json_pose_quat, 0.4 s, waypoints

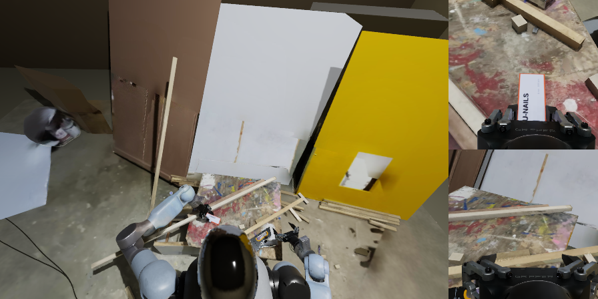R 302 -341 161, 80 20 -57, 25 -97 1, 103. L 408 72 29, -23 -47 -85, -91 42 1, 42. Camera -49 10 1250, 66 -3 -75, -5 -100 0
{"right": {"position": [0.302, -0.341, 0.161], "rotation": [0.052, -0.879, -0.116, -0.460], "gripper": 0.103}, "left": {"position": [0.408, 0.072, 0.029], "rotation": [0.231, 0.520, -0.810, 0.143], "gripper": 0.042}}

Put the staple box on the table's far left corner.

{"left": {"position": [0.487, 0.071, 0.068], "rotation": [0.209, 0.621, -0.735, 0.177], "gripper": 0.000}}
